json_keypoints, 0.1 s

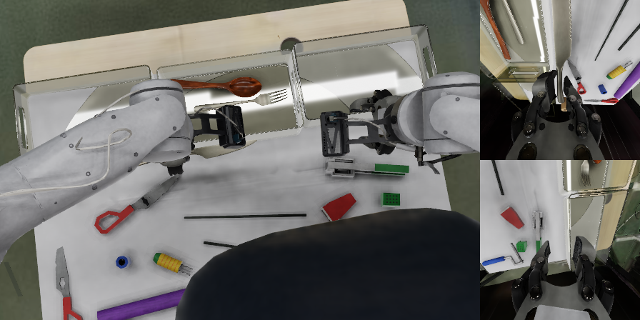R 368 -209 146, 20 26 -95, 98 -8 18, 45. L 373 117 111, 0 1 -100, -100 1 0, 11. Camera 187 34 1117, 16 -2 -99, -15 -99 0
{"right": {"points": [344.6, -240.1, 259.9, 336.3, -206.4, 140.4, 400.4, -211.5, 152.5]}, "left": {"points": [373.2, 115.8, 231.0, 357.4, 116.9, 111.0, 388.8, 116.5, 111.0]}}

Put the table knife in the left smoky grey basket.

{"right": {"points": [332.6, -238.8, 256.4, 324.6, -205.0, 137.0, 388.3, -211.2, 148.7]}, "left": {"points": [385.2, 142.2, 237.9, 375.2, 142.1, 117.9, 395.2, 142.0, 117.9]}}
